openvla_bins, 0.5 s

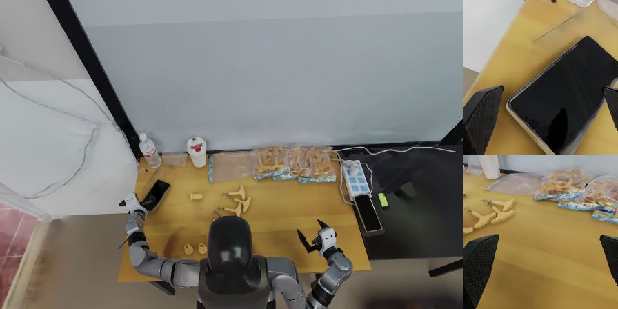R 282 265 987, -40 -57 72, 91 -34 23, 82. L -390 204 1205, -10 -34 93, 90 -42 -6, 81. Camera 1152, -2 -57 -82

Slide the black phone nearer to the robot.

128 128 128 128 128 128 255 126 128 129 127 128 127 255
